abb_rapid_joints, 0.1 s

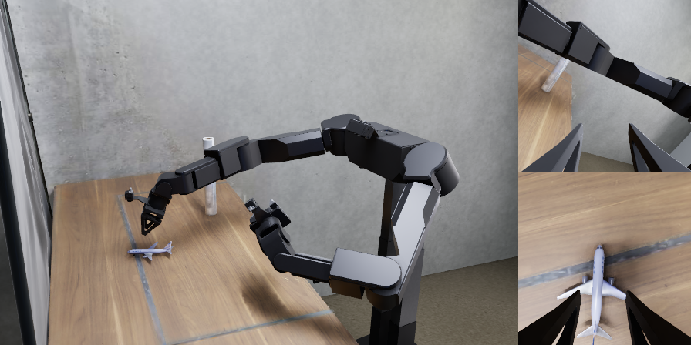R joints -75 31 78 -50 -82 -42 58, 778 -355 95, 40 -17 -90, -39 -92 0, 44. L joints 53 -23 -67 81 120 -47 -42, 495 -56 230, -34 -92 19, -70 38 60, 45. Torso joints 60. Base. Camera 1172 1182 852, -44 -83 -34, -88 47 0
T_ROB_R: MoveAbsJ [-75.3,31.0,78.5,-50.5,-82.2,-41.7,57.6], vmax, fine, tool0;
T_ROB_R: g_MoveTo 44.4;
T_ROB_L: MoveAbsJ [53.2,-23.3,-66.9,81.2,119.6,-47.3,-42.5], vmax, fine, tool0;
T_ROB_L: g_MoveTo 44.8;
Set_torso [60.0];
Set_base [0.0,0.0,0.0];

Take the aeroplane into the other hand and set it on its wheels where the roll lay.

T_ROB_R: MoveAbsJ [-75.6,31.0,78.4,-50.5,-82.2,-41.7,57.6], vmax, fine, tool0;
T_ROB_R: g_MoveTo 45.0;
T_ROB_L: g_MoveTo 45.5;
